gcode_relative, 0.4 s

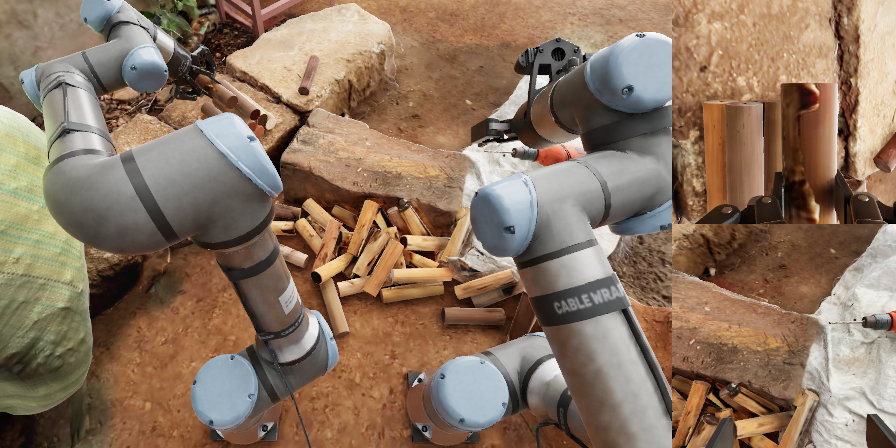R 377 -273 440, 50 -1 -87, 0 -100 1, 88. L 696 331 276, 35 -36 -87, 65 -57 50, 35. Camera -96 20 964, 50 0 -86, 0 -100 0

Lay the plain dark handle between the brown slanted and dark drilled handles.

T2 G91 G1 X0.5 Y0.1 Z0.1 A0.0 B-0.1 C0.1 S0.1
